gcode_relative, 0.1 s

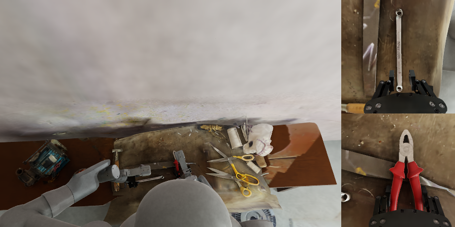R 335 -49 17, 50 16 -85, 30 -95 0, 52. L 277 182 90, 5 -36 -93, -99 -15 0, 26. Camera 61 15 1352, 42 -2 -91, -4 -100 0

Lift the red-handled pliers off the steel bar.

T1 G91 G1 X1.5 Y0.4 Z2.5 A0.1 B-0.2 C-0.1 S11.7
T2 G91 G1 X0.0 Y0.0 Z0.0 A0.0 B0.0 C0.0 S27.2
